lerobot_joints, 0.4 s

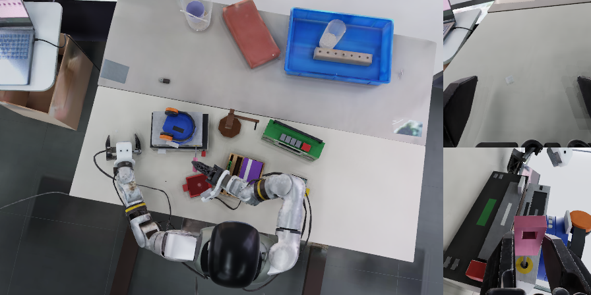R joints -95 -19 120 -17 7 36 -36, 248 143 96, 39 90 -22, -2 25 97, 20. L joints -4 34 27 17 -10 15 -15, 310 410 31, 87 32 -36, 24 -94 -25, 81. Camera 106 41 1333, 16 2 -99, 14 -99 0
{"right_j1.pos": -95.2, "right_j2.pos": -18.8, "right_j3.pos": 120.1, "right_j4.pos": -16.7, "right_j5.pos": 7.4, "right_j6.pos": 35.7, "right_j7.pos": -36.1, "right_grip.pos": 24, "left_j1.pos": -4.4, "left_j2.pos": 33.7, "left_j3.pos": 27.2, "left_j4.pos": 16.6, "left_j5.pos": -9.9, "left_j6.pos": 14.5, "left_j7.pos": -15.1, "left_grip.pos": 100}

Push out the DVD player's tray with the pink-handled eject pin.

{"right_j1.pos": -95.6, "right_j2.pos": -19.2, "right_j3.pos": 120.0, "right_j4.pos": -13.7, "right_j5.pos": 7.4, "right_j6.pos": 31.6, "right_j7.pos": -35.4, "right_grip.pos": 10, "left_j1.pos": -4.4, "left_j2.pos": 33.7, "left_j3.pos": 27.2, "left_j4.pos": 16.6, "left_j5.pos": -9.9, "left_j6.pos": 14.5, "left_j7.pos": -15.1, "left_grip.pos": 100}
